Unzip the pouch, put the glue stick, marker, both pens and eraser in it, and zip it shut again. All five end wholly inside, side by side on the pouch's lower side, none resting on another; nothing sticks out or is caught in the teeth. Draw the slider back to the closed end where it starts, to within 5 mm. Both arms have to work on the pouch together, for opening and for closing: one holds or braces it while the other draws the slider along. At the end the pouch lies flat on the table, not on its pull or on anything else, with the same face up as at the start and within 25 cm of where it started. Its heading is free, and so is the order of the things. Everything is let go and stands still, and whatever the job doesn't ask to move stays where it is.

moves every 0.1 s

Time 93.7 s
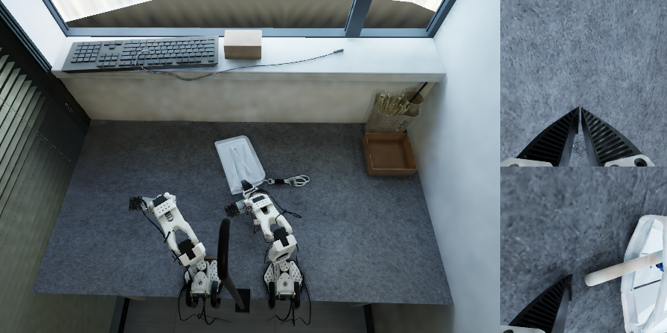C561 R496730345482589541458455579070 L433717333489597520500480598000

R500507508 L498493503504500503500
R496505511500501500500 L498493503504500503500
R493503512 L497492504504501503500
R490502513500500501500 L497492504504501503500
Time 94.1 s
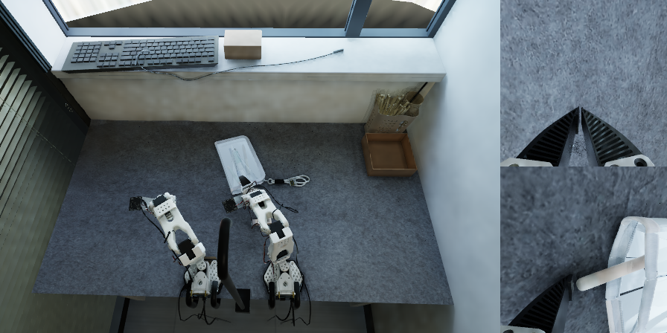C561 R494731350482589542460454579070 L433717333489597520500480598000

R490502513500500501500 L497493503504500503500
R490500512503500502500 L498493503504500503500
R489499511505500504500 L497492503504500503500
R491499510509501506500 L497492504504500503500
